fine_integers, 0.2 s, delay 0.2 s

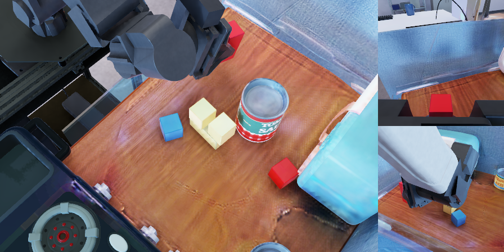R 271 144 56, 24 92 -30, 96 -27 -6, 26. Camera 491 -186 552, -30 34 -89, 75 66 0
27110,14439,5576,-16741,-12033,-11690,2619

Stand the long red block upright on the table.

28773,18317,3427,-14997,-11301,-13313,0
